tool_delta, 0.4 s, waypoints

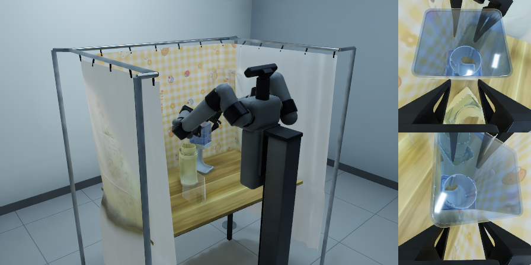R 45 733 2054, -53 79 -32, -81 -36 47, 54. L -21 726 1952, 34 76 56, 86 0 -51, 55. Camera 981, 0 34 94, 100 0 0

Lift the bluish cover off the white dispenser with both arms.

R502505497497500500501 L503500506500500500501
